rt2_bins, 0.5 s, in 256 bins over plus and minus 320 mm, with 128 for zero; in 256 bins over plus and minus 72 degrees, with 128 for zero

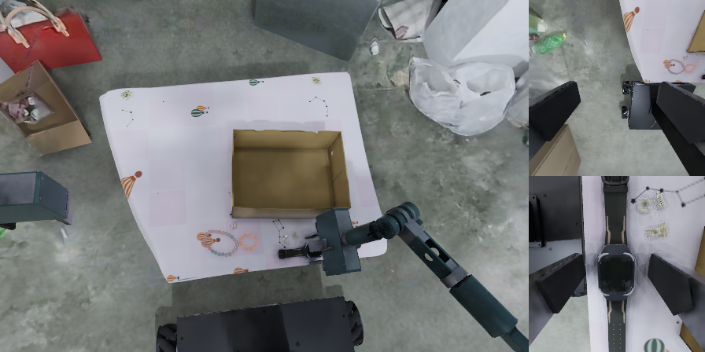R 366 -126 27, 0 30 -95, 100 1 1, 64. L 426 419 345, 1 1 -100, 1 -100 -1, 80. Camera 266 119 919, 34 -14 -93, -11 -99 11

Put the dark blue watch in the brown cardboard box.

0 128 127 126 128 129 129 54 128 128 128 128 128 128 0
